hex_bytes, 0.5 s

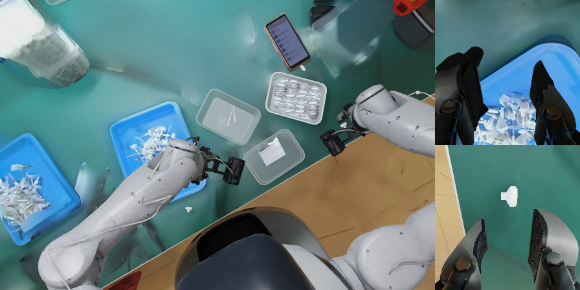R 390 1310 191, 0 100 0, -56 0 83, 36. L -27 1268 60, 25 97 2, -27 9 -96, 36. Camera 1360, 0 100 10, 100 0 0

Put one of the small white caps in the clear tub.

800800800800800800B467C69C080C73378FC8AB46
